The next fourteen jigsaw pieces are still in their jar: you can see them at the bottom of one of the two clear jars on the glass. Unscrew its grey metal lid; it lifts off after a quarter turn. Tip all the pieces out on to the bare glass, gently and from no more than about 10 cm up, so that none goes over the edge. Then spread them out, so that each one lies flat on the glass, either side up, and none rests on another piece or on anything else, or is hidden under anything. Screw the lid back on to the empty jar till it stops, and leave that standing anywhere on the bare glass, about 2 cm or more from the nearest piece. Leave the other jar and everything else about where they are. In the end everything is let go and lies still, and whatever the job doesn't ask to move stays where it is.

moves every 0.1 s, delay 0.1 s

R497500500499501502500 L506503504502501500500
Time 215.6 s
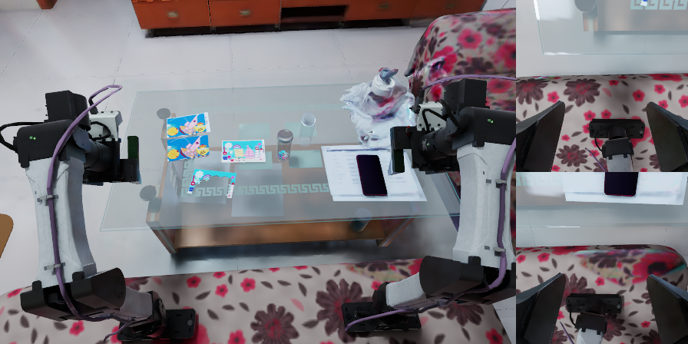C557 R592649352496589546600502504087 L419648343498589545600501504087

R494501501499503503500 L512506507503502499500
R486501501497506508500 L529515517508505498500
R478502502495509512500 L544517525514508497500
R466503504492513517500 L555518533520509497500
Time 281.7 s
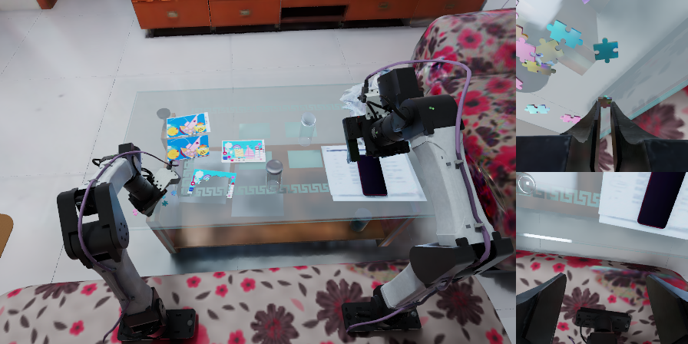C557 R568650363491587548598499520085 L412717355513599508568497427010

L500499505502500500514
L501498504501500500510
L501498503
L501498502
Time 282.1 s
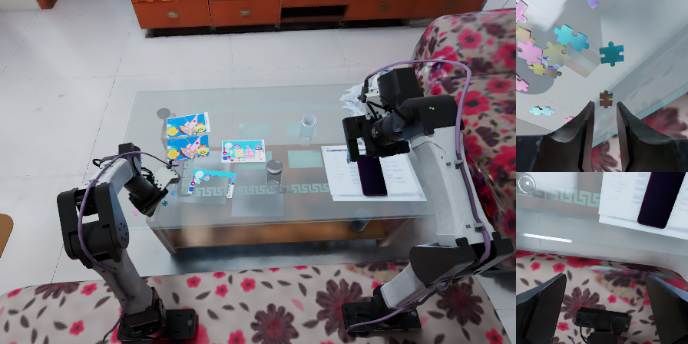C557 R568650363491587548598499520085 L412717356512599509568498427023

L501498503
L501489502501500500505
L501481503501500500505
L500474503
L500467502
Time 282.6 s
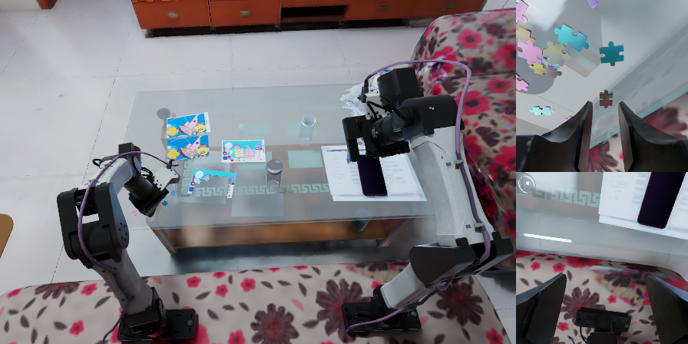C557 R568650363491587548598499520085 L412716357512599509568498427028

L500472507500503500500
L500479510500506499500
L498486523500514499500
L496495532498520499500
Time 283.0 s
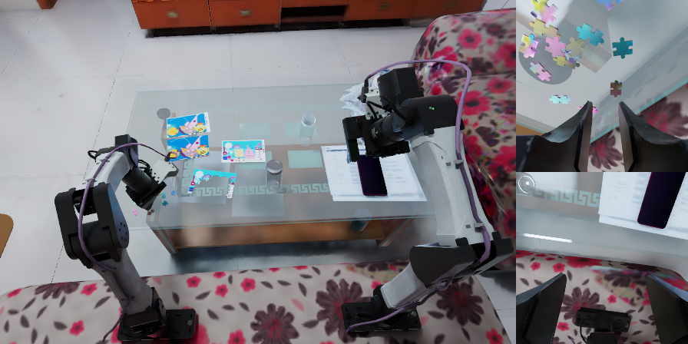C557 R568650363491587548598499520085 L411710362512599511565501424028

L498504530497520498500
L501507523497518498500
L505505510497512498500
L507502505498508498500
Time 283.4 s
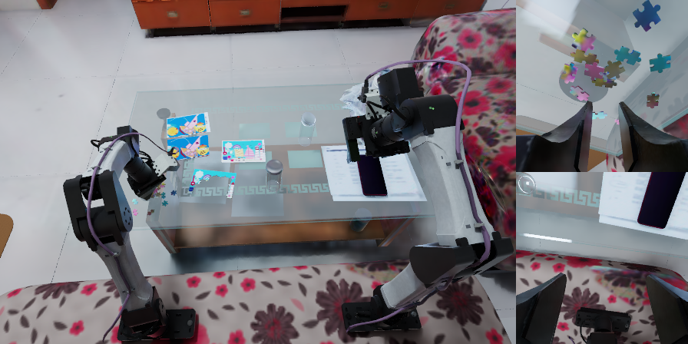C557 R568650363491587548598499520085 L408714371512599508552500415028

L508498501499505498500
L508495501499504498500
L508495501499503498500
L509495500499502498500
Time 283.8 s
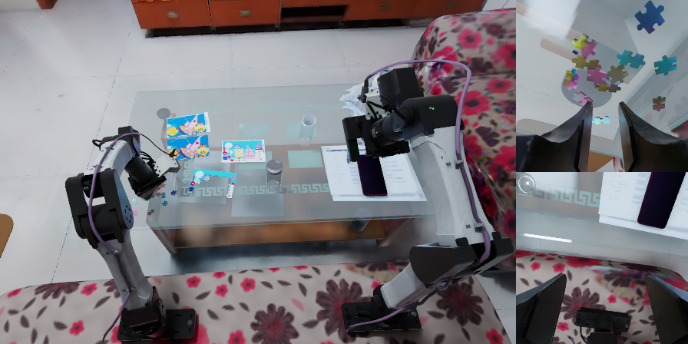C557 R568650363491587548598499520085 L408715371513599507550500413028

L509495500499502498500
L509495500499502498500
L507495500
L505496500
